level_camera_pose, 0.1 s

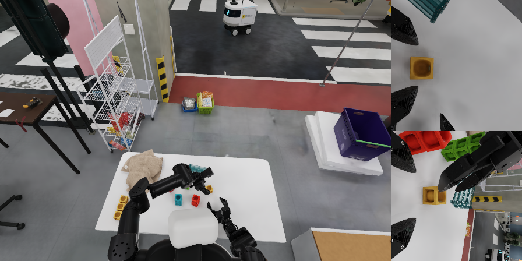R 133 1286 512, -30 37 88, 95 -1 32, 76. L 93 1275 594, 47 86 18, 35 1 -94, 69. Camera 1335, 1 75 66, 100 -1 0
R533822378470537588595499532076 L523819399547586518535501406069

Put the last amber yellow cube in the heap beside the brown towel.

R533822378471537588595499532077 L526825399547587516533500406056
